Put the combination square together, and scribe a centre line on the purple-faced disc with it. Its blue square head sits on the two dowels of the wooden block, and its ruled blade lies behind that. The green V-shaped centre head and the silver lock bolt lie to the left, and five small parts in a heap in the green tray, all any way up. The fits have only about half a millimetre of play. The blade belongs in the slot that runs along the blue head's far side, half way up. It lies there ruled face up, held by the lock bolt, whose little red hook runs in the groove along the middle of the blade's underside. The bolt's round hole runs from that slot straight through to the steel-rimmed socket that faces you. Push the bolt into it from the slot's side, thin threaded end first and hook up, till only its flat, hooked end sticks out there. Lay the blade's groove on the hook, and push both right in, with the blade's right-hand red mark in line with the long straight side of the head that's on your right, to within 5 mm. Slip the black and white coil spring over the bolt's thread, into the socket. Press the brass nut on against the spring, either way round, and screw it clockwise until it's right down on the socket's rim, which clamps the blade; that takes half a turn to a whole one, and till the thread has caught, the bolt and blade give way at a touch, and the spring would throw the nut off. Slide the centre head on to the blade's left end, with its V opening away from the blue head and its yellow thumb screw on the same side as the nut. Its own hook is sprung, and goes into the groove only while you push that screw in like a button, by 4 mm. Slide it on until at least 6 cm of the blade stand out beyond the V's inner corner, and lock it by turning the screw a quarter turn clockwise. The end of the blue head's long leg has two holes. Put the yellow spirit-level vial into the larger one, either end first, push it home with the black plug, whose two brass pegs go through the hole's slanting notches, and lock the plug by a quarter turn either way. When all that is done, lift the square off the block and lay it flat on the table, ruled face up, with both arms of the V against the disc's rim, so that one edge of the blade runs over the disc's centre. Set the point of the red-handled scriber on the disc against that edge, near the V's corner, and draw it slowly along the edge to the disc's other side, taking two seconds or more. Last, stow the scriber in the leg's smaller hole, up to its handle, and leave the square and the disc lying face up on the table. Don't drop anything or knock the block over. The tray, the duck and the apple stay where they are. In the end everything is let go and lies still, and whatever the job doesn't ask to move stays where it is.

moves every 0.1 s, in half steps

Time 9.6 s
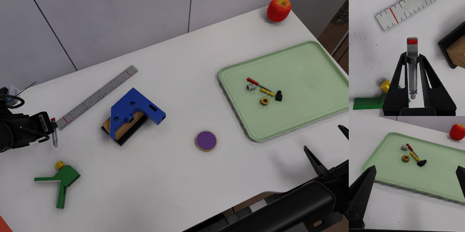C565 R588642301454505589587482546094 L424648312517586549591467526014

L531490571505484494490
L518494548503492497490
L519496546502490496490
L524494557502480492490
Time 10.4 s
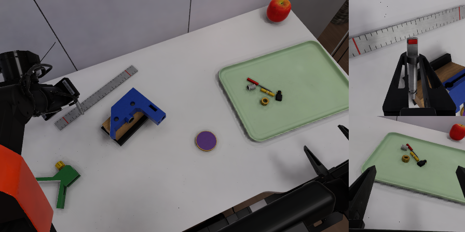C565 R588642301454505589587482546094 L434648332512584553578459547014

L535498553506480492490
L534508542504480491490
L528510530502476492490
L524506524503480493490
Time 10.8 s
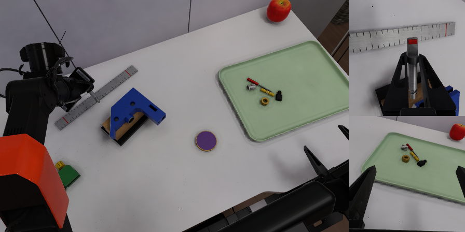C565 R588642301454505589587482546094 L441651340508583556567454559014

L517498516504492495490
L511498501503494497490
L510502493503492497490
L514502489501492498490
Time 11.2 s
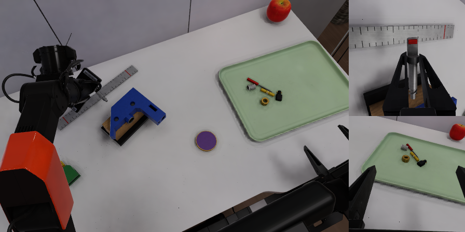C565 R588642301454505589587482546094 L444654341506583556562453563014

L513492491503494497490
L510488493505494498490
L509492491503494497490
L512492492503496497490
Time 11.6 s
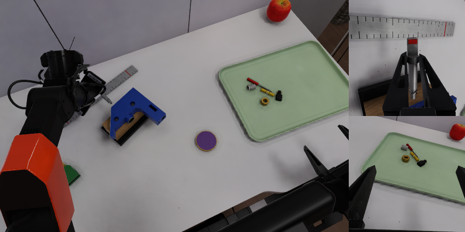C565 R588642301454505589587482546094 L446656339505582557558451565014

L507490494
L503488497
L498486499
L498486499
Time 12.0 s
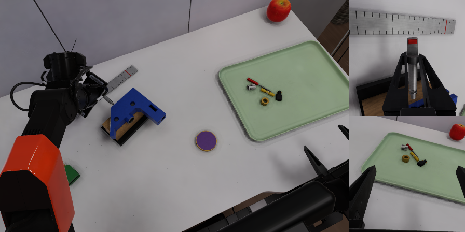C565 R588642301454505589587482546094 L447656339505582557558451565014

L497486501
L497486501
L500490500
L498494499
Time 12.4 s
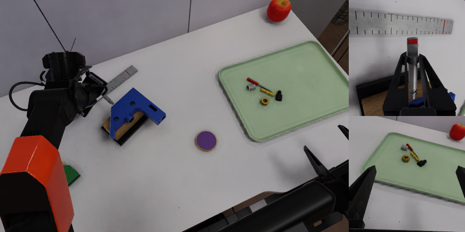C565 R588642301454505589587482546094 L447655339505582558558450565014

L497496501
hold
hold
L500500496
L501498489497500497490
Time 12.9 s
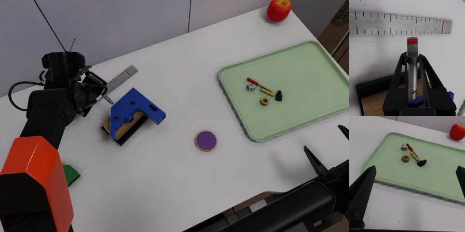C565 R588642301454505589587482546094 L447654339505581558558450565014

L501496487
L501496489497500497490
L506496492
L510498493501500498490
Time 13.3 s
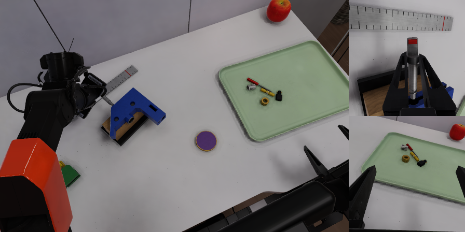C565 R588642301454505589587482546094 L447654337507582557557450565014

L510498493
L510498492
L513498491
L513498491
